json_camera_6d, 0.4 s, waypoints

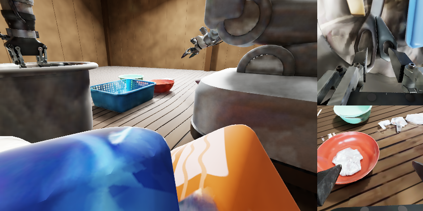R 214 -382 1150, -56 34 75, 73 -23 65, 101. L -399 -81 465, -10 91 40, 57 -28 78, 32. Camera 330, 0 -94 -35
{"right": {"position": [0.214, -0.382, 1.150], "rotation": [-0.393, -0.912, 0.121, 0.727, -0.227, 0.648], "gripper": 0.101}, "left": {"position": [-0.399, -0.081, 0.465], "rotation": [-0.817, -0.301, 0.491, 0.568, -0.276, 0.776], "gripper": 0.032}}

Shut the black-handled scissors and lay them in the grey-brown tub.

{"right": {"position": [0.214, -0.382, 1.150], "rotation": [-0.393, -0.912, 0.120, 0.726, -0.228, 0.649], "gripper": 0.101}, "left": {"position": [-0.427, -0.167, 0.471], "rotation": [-0.785, -0.473, 0.400, 0.565, -0.282, 0.775], "gripper": 0.031}}
